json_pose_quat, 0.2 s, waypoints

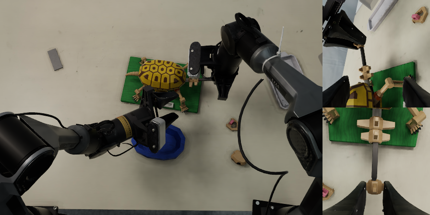R 356 -145 96, 4 4 -100, 99 -12 3, 21. L 275 -26 100, 49 -81 -33, -57 -1 -82, 59. Camera 7 -7 865, 33 1 -94, 0 -100 -1
{"right": {"position": [0.356, -0.145, 0.096], "rotation": [0.001, -0.747, -0.664, -0.027], "gripper": 0.021}, "left": {"position": [0.275, -0.026, 0.100], "rotation": [0.007, -0.411, 0.704, -0.579], "gripper": 0.059}}

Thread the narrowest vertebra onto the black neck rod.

{"right": {"position": [0.356, -0.141, 0.093], "rotation": [-0.002, -0.747, -0.665, -0.024], "gripper": 0.014}, "left": {"rotation": [0.007, -0.410, 0.704, -0.580], "gripper": 0.060}}
